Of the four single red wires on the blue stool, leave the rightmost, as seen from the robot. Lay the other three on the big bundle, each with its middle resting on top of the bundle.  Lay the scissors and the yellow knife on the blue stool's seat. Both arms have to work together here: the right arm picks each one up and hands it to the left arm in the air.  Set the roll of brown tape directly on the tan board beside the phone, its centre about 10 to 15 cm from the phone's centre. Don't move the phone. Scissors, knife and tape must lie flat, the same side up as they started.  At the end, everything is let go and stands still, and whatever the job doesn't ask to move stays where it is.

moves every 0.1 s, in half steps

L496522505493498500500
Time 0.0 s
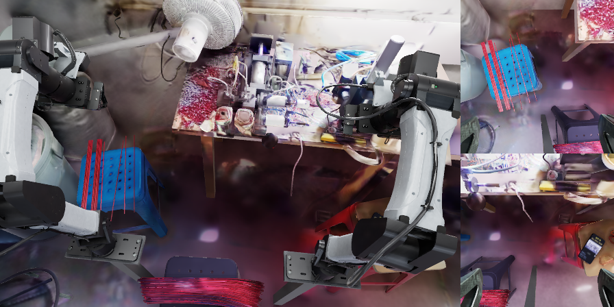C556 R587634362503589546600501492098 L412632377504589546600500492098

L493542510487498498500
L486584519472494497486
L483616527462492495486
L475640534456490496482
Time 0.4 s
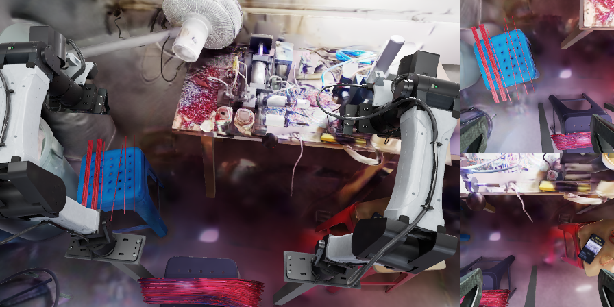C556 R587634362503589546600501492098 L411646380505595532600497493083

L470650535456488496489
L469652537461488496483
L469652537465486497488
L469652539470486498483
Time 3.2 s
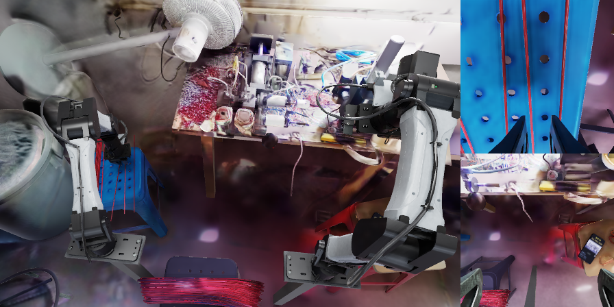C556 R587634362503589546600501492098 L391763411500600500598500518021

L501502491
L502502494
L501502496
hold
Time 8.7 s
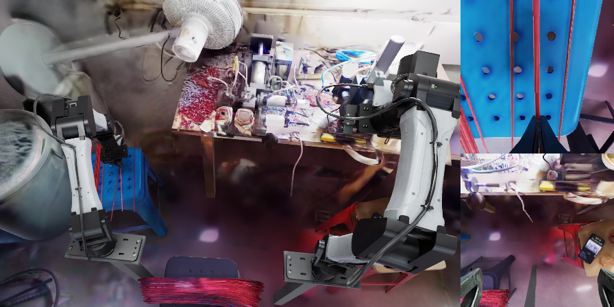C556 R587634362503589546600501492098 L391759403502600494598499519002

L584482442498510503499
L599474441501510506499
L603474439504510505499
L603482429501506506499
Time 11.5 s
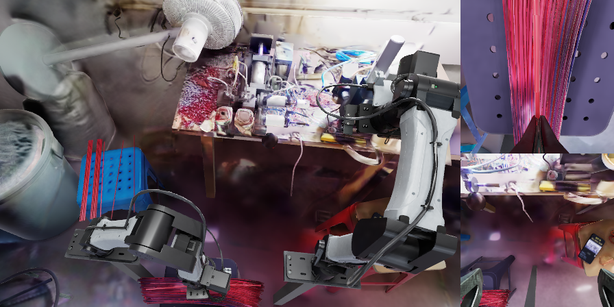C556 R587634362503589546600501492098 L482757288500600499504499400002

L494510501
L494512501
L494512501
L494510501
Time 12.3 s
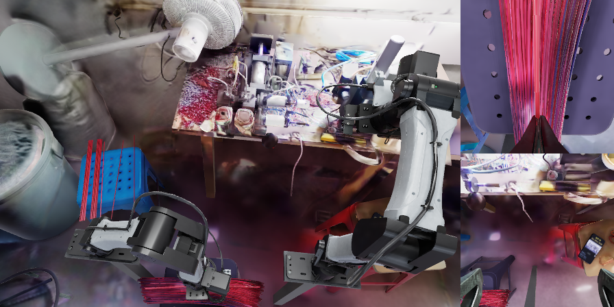C556 R587634362503589546600501492098 L482758288498600499502499400002

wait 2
L497520498501504498499
L494542495501510498499
L492560494501512498499
L499564494500510497499
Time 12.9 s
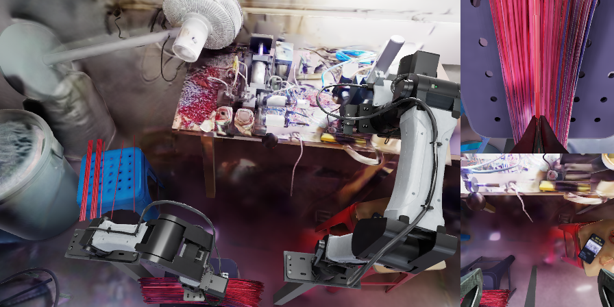C556 R587634362503589546600501492098 L478765288496600501498501400002

L512552494497506493499
L519542494497504490499
L519524494497502490499
L515512496497502493499
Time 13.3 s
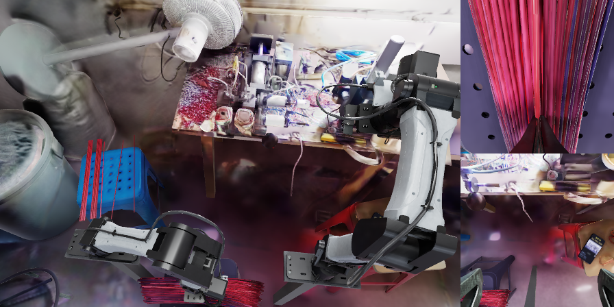C556 R587634362503589546600501492098 L479771288497600501497500400002

L512502497
L510500497
L507500497
L506500499
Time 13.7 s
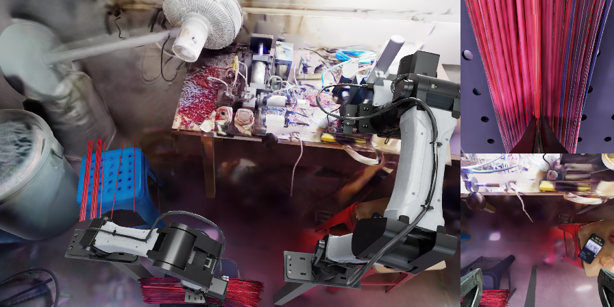C556 R587634362503589546600501492098 L480772287498600500496500400002

hold
hold
hold
hold
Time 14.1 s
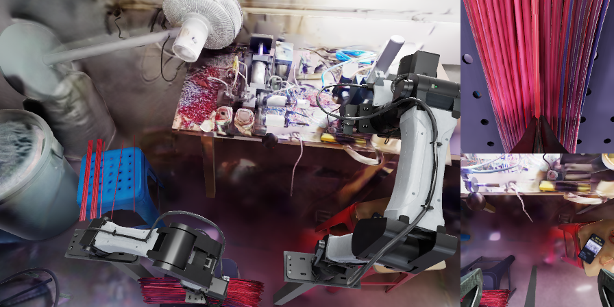C556 R587634362503589546600501492098 L481772287499600500496500400002

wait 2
L497500500500500500514
L497500500500500500512
L497500500500500500508
hold
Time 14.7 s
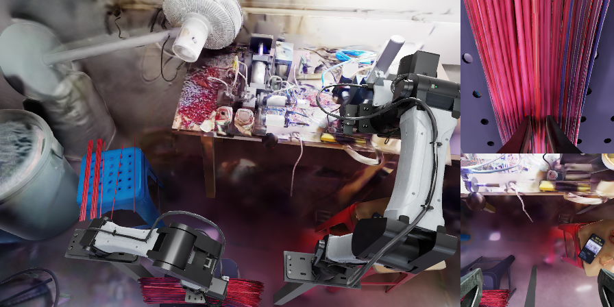C556 R587634362503589546600501492098 L480772287499600500496500400014

L497480500
L499458502
L498442506499496502500
L503432510498494503500
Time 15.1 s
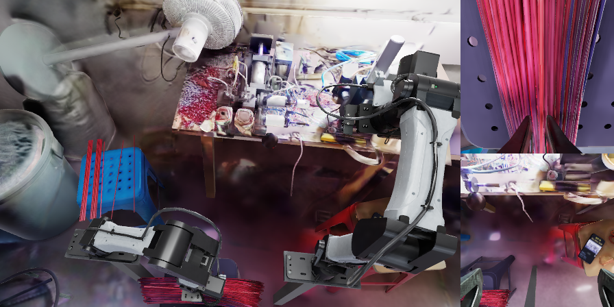C556 R587634362503589546600501492098 L477768288497600501496500400014

L488446531496486509500
L460462555494478518500
L422474584492464531500
L398480597490456537500
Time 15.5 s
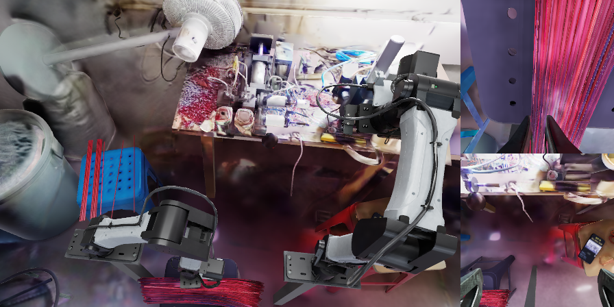C556 R587634362503589546600501492098 L471763299488599498511499401014

L395478602489448539500
L396478600489444536500
L395478602491438533504
L388480602491436533500
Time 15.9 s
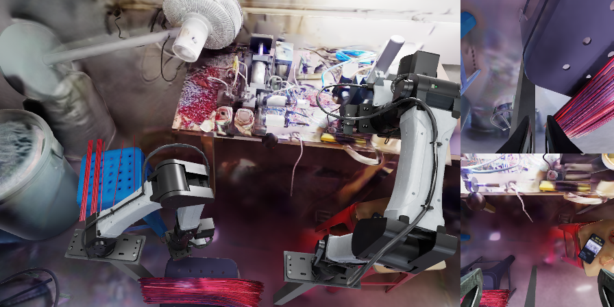C556 R587634362503589546600501492098 L456761318475596486547500412016

L380484601494436533500
L376486601495436531500
L376488603497440528500
L380488606500442524500
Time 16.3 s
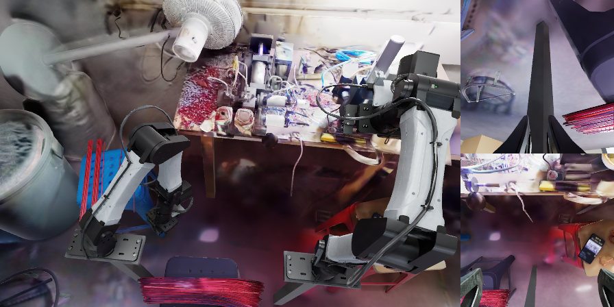C556 R587634362503589546600501492098 L438760337473593474579506440017

L383490605502446518500
L386492603502450514500
L387492599501456508506
L388494597502458504506
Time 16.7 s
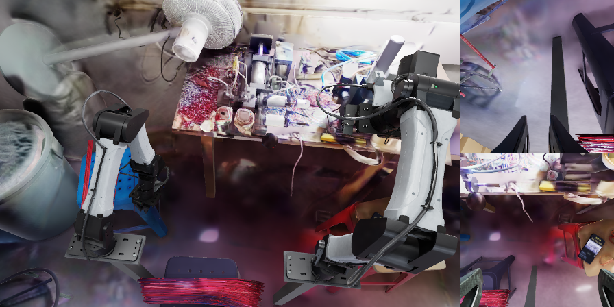C556 R587634362503589546600501492098 L421761358479594472595512470021

L393494598506464499500
L397496596509466494500
L400496595511472491500
L404498596515474489500
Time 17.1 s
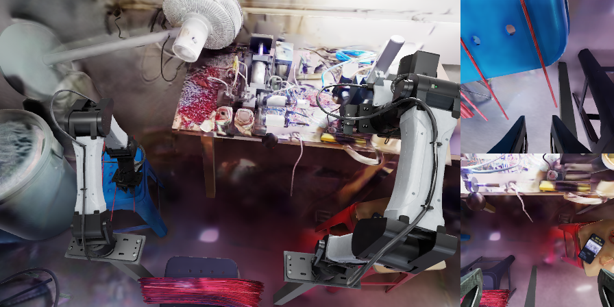C556 R587634362503589546600501492098 L402761378487597479599512493022

L410500598519478484500
L417500598520480482500
L430502587520484482500
L441502578520488482500
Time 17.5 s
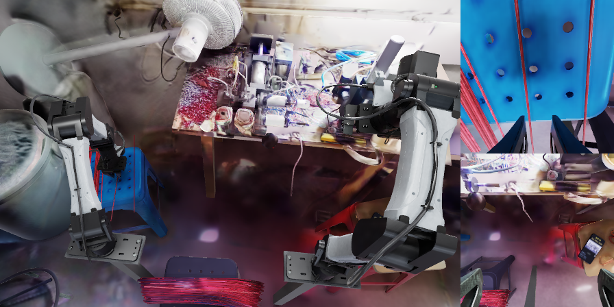C556 R587634362503589546600501492098 L386761395494599492600507507022

L460500555513494485500
L472500542512496487500
L491500523505498489500
L500500510501500491500
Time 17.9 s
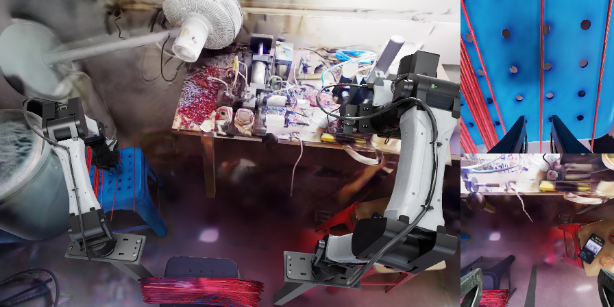C556 R587634362503589546600501492098 L381761402498600499599502510022

L505502504500500493500
L505500504
L503500502
hold
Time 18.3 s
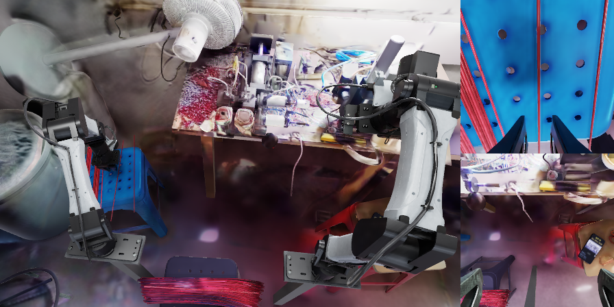C556 R587634362503589546600501492098 L382761402499600498600501510022

hold
hold
hold
hold
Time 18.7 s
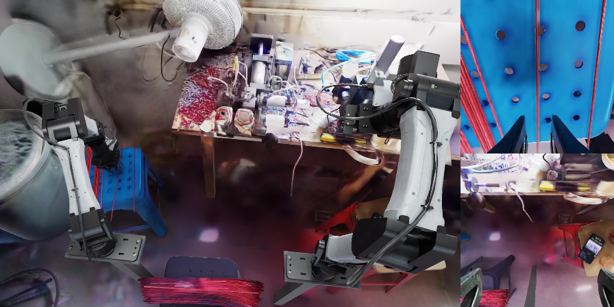C556 R587634362503589546600501492098 L382761402501600499599499510022

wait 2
L499520502
L500542503
L500566503
L500578503
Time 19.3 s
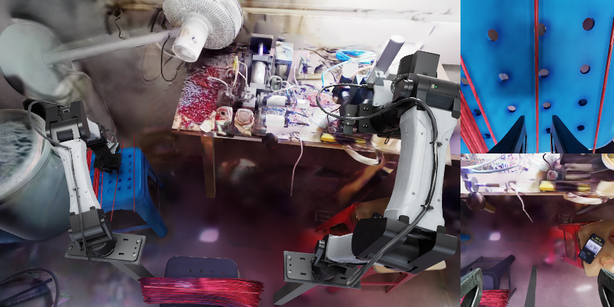C556 R587634362503589546600501492098 L382769401502600497599499510022

L500564507
L496546512505500504500
L496530516508500503500
L494524518508500503500
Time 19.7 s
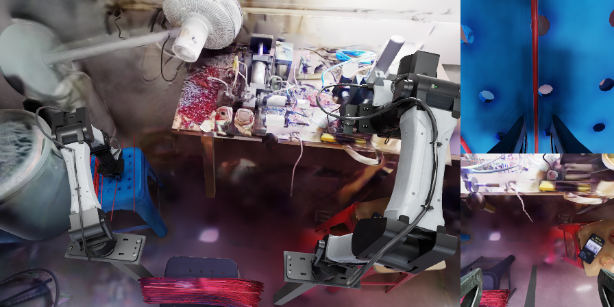C556 R587634362503589546600501492098 L382777401502600496599499510022

L497516515506500502500
L497514510
L497514510506500502500
L497514510508500503500
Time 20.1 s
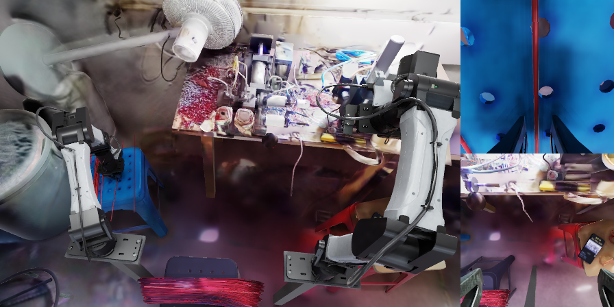C556 R587634362503589546600501492098 L382777401502600495599498510022

L497514510508500503500
L497514510508500503500
L497514510508500503478
L497514510508500503478
L504514508504502501493
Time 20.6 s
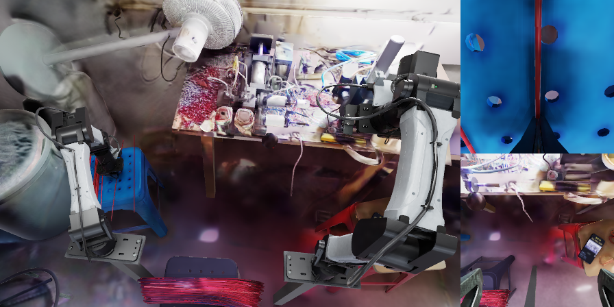C556 R587634362503589546600501492098 L381777402501600497599500511002

L505514504
L505514504
L503514502
L503498502
L503480502
L505450504
L503420502
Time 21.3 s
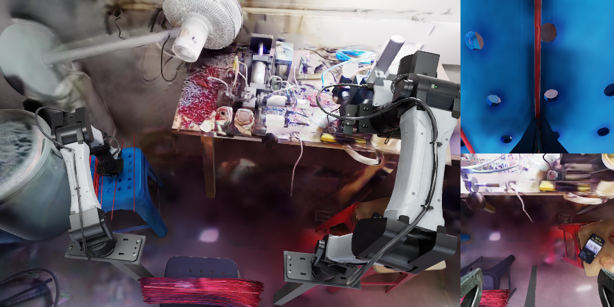C556 R587634362503589546600501492098 L382777400501600497599499511002

L503396507
L495374521
L493380527506500502499
L497400515
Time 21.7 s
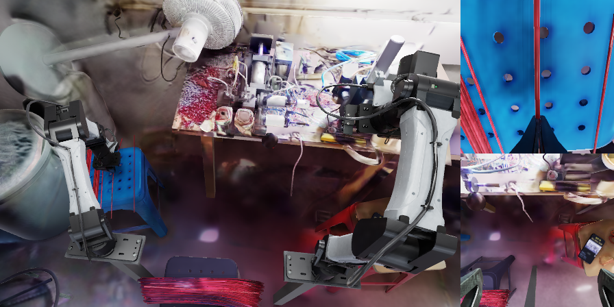C556 R587634362503589546600501492098 L381764403500600500599500511002

L502432501
L507454490
L506462492
L504462498
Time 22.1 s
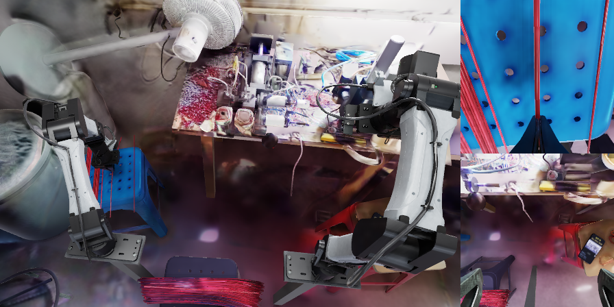C556 R587634362503589546600501492098 L382762402501600498599499511003

L502462501
L502460504
L499464504
L497472508
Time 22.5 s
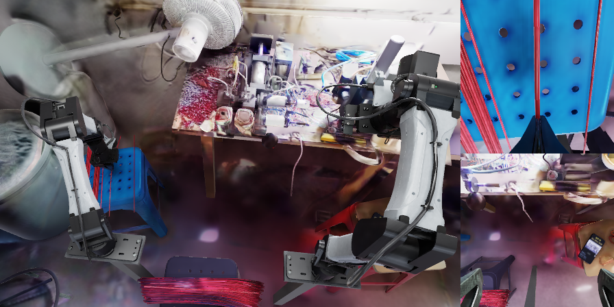C556 R587634362503589546600501492098 L381758402501600498599499511003

L498486503
L501500496
L502506494
L501504496
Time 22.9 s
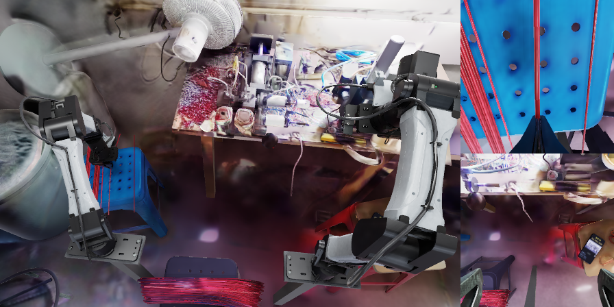C556 R587634362503589546600501492098 L381757402501600498599499511003

L500504500
L500504500
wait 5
L519502487
L536500474500498500499
L570496447498496499499
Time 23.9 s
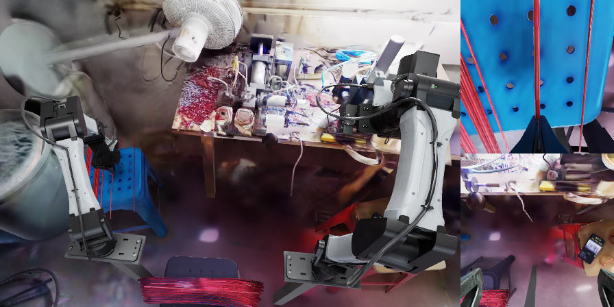C556 R587634362503589546600501492098 L386759397502600495599498510003

L588482443500494500499
L600474439504492501499
L608476439506490502499
L610484429506488502499
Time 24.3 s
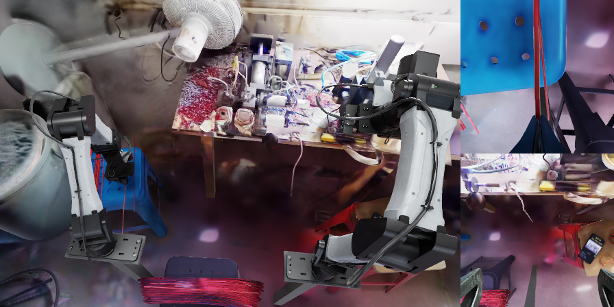C556 R587634362503589546600501492098 L404756381503599490600498509003

L611490425504486501499
L609494421504488501499
L609496421503492500499
L607498417503506500499
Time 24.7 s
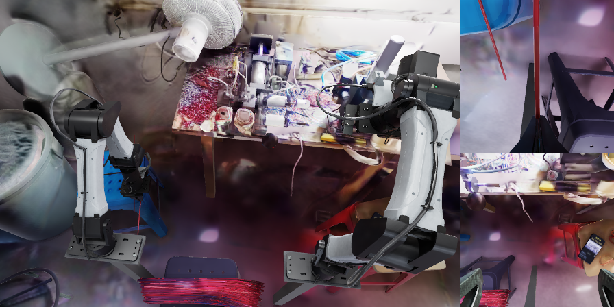C556 R587634362503589546600501492098 L422756363500599485600501507002

L606498411502520501499
L602500403503538500499
L602500399503550500499
L599502396504562498499
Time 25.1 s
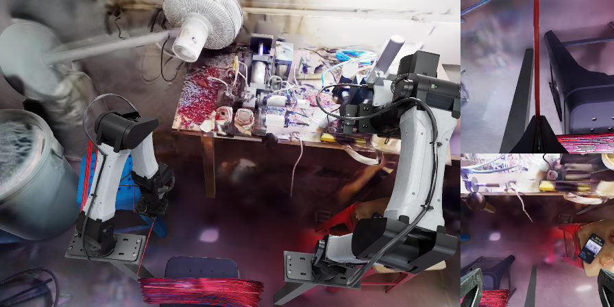C556 R587634362503589546600501492098 L438756344493598483598503478003

L598502398505568496499
L593504402506572492499
L585504399505572494499
L581506398504572491499
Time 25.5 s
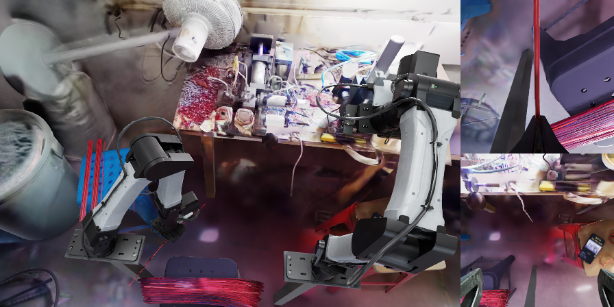C556 R587634362503589546600501492098 L454756326489599490577502436003

L580508395504574491499
L581510394503574490499
L587514390504576488499
L578516391504572491499
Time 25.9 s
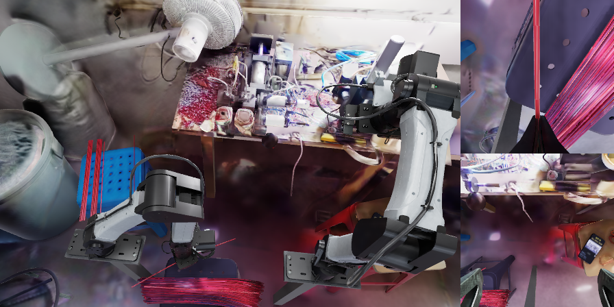C556 R587634362503589546600501492098 L470757307495600497540499408003

L563518392505572494499
L540518413504562498499
L525518434506556499499
L510530463506542502499
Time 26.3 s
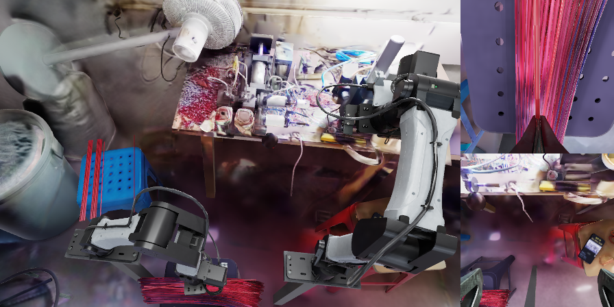C556 R587634362503589546600501492098 L480759290501600497506497400003

L500542480506530505499
L492560497505518506499
L490570503505512504499
L494564505504508501499
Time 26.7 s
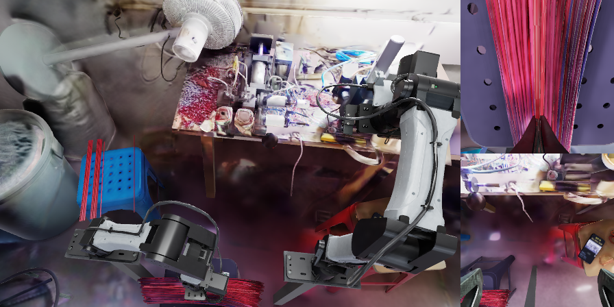C556 R587634362503589546600501492098 L480767289498600499497499400002

L498556503
L503534502
L506520502
L502510504
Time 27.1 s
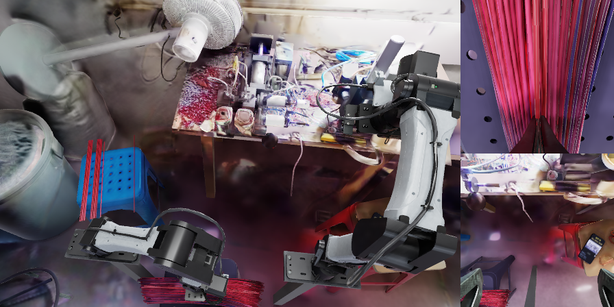C556 R587634362503589546600501492098 L480771288499600499496499400002

L498510503
L496510505
L496510505
L495508504
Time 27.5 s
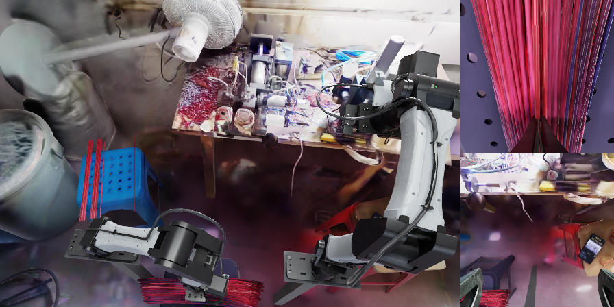C556 R587634362503589546600501492098 L480772289499600500496500400002

L495506504
L496504502
hold
hold
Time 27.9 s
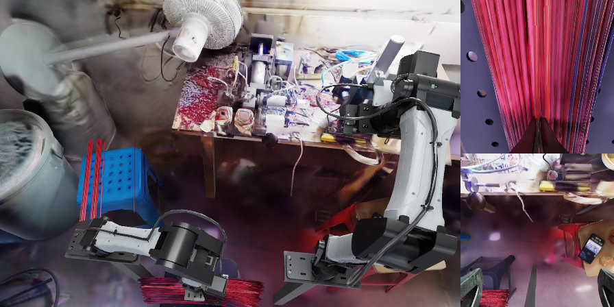C556 R587634362503589546600501492098 L480773289499600500495500400002

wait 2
L500500500499498502514
L498500499499500502512
L498500499499500502508
hold
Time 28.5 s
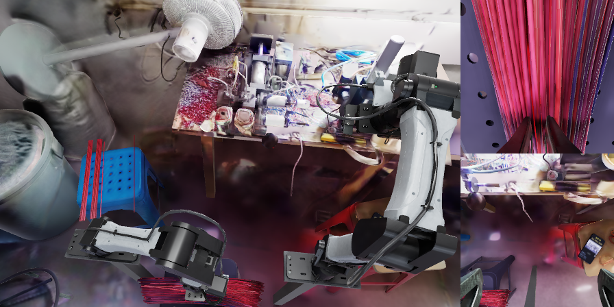C556 R587634362503589546600501492098 L480773289499600501495501400014

L496478499
L496456499
L489442509499496504500
L489430515496492505500
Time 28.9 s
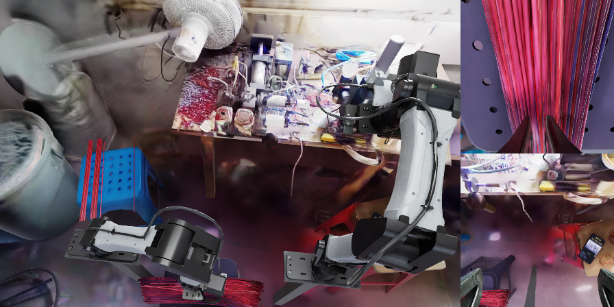C556 R587634362503589546600501492098 L478768290497600501495501400014

L469444537493482513500
L445460559492474521500
L409474585490460535500
L385478595488450541500
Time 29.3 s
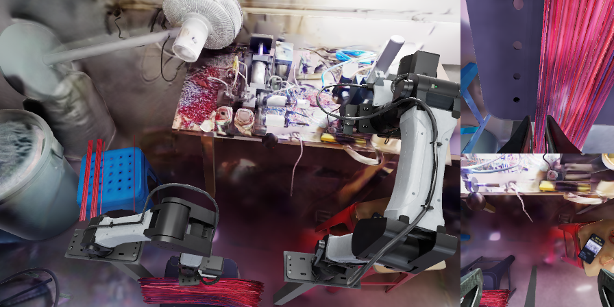C556 R587634362503589546600501492098 L469764301485599497512499401014

L376476598487442542500
L373476598488436541500
L371478594489432539500
L365480592490430537500
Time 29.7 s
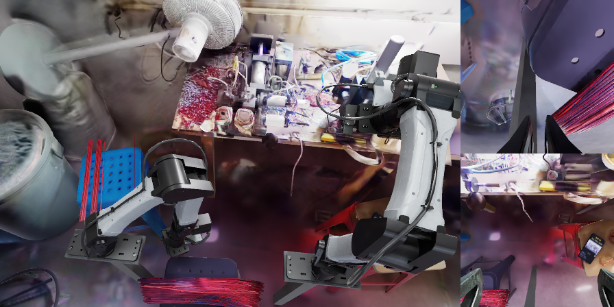C556 R587634362503589546600501492098 L452762319473595482551499414014

L359482590492432536500
L358482588494434535500
L363484591498436530500
L368486595499438526500
